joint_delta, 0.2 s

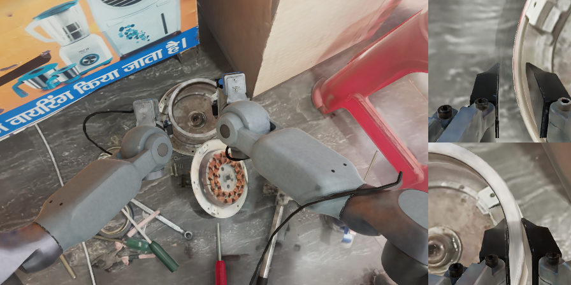R joints -15 80 -54 53 93 -23 37, 597 -5 87, 45 9 -89, 16 -99 -1, 11. L joints 31 -67 34 -60 -88 21 -44, 542 180 32, 41 9 -91, 18 -98 -1, 19. Camera 258 13 1104, 22 1 -98, 4 -100 0

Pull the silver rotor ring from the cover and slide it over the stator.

R502436527593555512510489 L516580473383453532505502
